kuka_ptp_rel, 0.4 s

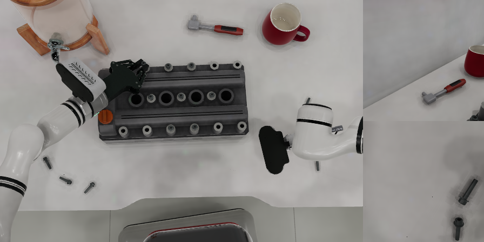R joints 47 80 -160 -93 -127 -75 156, 266 -325 40, 5 -34 -94, 99 11 1, 22. L joints -22 -106 110 60 74 31 -98, 470 75 117, 58 -66 -47, -75 -66 1, 12. Camera 160 12 972, 20 -2 -98, -10 -99 0

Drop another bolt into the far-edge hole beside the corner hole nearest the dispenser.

R: PTP_REL {A1 0.22, A2 1.14, A3 0.12, A4 0.34, A5 -0.30, A6 -0.67, A7 0.54}
R: GRIP(22.7)
L: PTP_REL {A1 -0.05, A2 -0.05, A3 -0.02, A4 -0.08, A5 -0.03, A6 0.07, A7 0.09}
L: GRIP(0.0)
